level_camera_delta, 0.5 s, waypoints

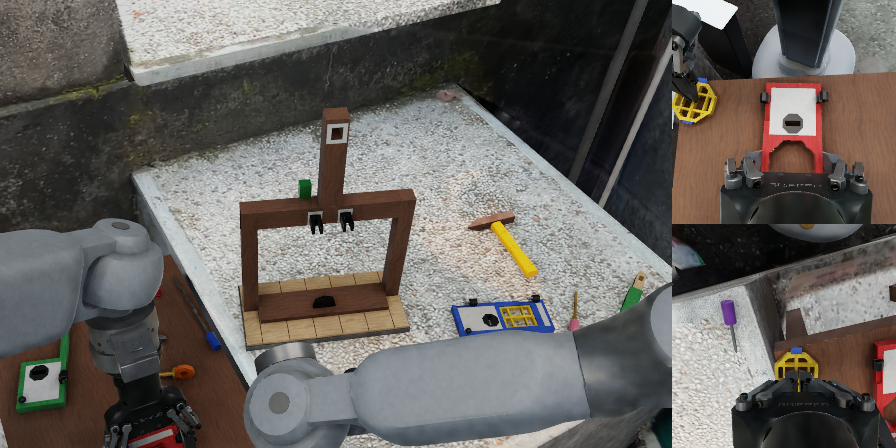R -13 855 417, -8 97 24, -96 -1 -28, 3. L -159 857 424, 15 94 -31, -90 0 -44, 70. Camera 869, 5 69 72, 100 -7 0

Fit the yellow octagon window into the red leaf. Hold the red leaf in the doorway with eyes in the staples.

R509452507490515507497 L532447510525522486459
